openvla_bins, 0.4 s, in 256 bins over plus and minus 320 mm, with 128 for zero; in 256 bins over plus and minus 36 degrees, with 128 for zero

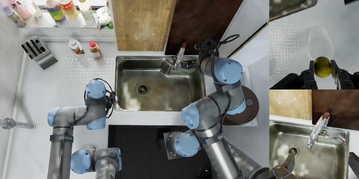R 271 -131 897, -8 -25 96, 99 -15 4, 88. L -219 51 1046, -22 18 96, -29 93 -24, 30. Camera 1256, 0 -25 -97

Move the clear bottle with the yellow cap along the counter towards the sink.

128 128 128 128 128 128 255 128 128 128 128 126 128 0
